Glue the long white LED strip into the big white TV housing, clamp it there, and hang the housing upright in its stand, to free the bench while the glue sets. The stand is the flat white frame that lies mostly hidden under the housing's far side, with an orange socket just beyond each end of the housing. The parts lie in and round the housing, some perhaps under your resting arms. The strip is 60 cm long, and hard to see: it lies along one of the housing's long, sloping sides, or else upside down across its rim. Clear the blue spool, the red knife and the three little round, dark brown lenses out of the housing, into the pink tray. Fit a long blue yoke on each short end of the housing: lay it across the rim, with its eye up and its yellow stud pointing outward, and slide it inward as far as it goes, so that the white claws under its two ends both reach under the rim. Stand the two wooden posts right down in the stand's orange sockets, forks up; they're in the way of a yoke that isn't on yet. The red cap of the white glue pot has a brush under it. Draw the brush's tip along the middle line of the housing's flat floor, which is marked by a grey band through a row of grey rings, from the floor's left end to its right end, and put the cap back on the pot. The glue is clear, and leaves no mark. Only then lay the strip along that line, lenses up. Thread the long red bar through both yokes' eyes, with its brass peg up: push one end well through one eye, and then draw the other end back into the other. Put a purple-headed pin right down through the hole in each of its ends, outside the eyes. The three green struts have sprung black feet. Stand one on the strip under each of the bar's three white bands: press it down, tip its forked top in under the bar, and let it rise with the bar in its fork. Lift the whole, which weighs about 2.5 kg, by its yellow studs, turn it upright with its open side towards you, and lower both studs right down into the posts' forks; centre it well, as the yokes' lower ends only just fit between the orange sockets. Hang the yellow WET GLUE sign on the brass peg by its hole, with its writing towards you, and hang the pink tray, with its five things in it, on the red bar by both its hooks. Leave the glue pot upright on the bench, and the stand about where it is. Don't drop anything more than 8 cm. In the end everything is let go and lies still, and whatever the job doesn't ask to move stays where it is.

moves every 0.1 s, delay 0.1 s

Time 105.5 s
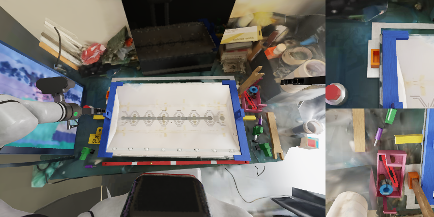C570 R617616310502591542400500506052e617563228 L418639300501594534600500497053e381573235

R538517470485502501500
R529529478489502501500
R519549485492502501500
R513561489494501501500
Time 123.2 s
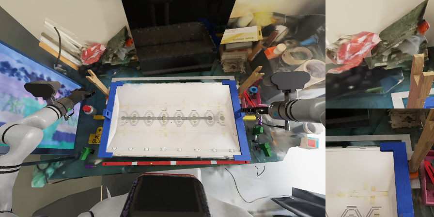C570 R583639296501594534600500497053e610587232 L399641328508567574597511479050e384590215

L476507491493522515500
L486503495492523515500e494482519
L494500498492525515500e498488525
L497500499492525515500
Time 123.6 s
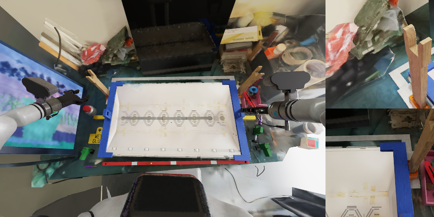C570 R583639296501594534600500497053e610587232 L392644325514576564582527449050e380580218

L497500499493525516500
L497500498493525516500
L496500498492525516500
L497499499492526517500
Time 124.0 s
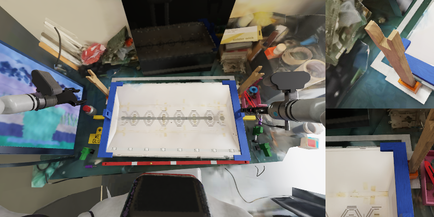C570 R583639296501594534600500497053e610587232 L390646323516586549550536421050e381575230

L497499500493526517500
L496499499493525517500
L495500499493525517500
L495499499493526517500
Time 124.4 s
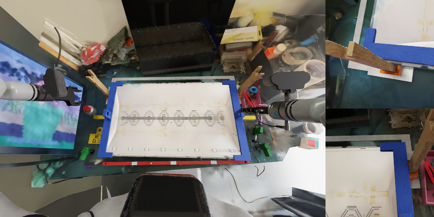C570 R583639296501594534600500497053e610587232 L387647322508594533501533406050e384570242

L494501498492525516500
L493502498492525516500
L491505497493525516500
L488506496493524516500
